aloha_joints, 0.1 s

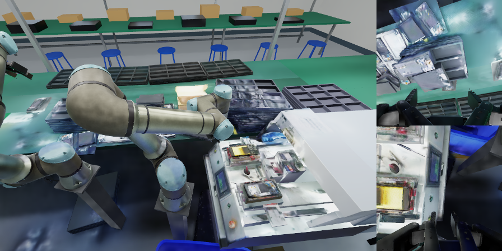R joints 36 -112 137 -115 -90 -73, 283 -432 885, 0 0 -100, -34 94 0, 29. L joints 129 -120 107 -102 -108 35, 252 542 1182, 49 1 -87, -2 100 0, 88. Camera -339 -409 1566, 71 15 -69, 20 -98 -1
[2.257, -2.087, 1.865, -1.772, -1.888, 0.616, 1.00, 0.625, -1.960, 2.384, -2.012, -1.571, -1.278, 0.33]

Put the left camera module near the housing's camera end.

[2.257, -2.087, 1.865, -1.772, -1.888, 0.616, 1.00, 0.868, -1.847, 2.307, -2.051, -1.576, -1.035, 0.34]
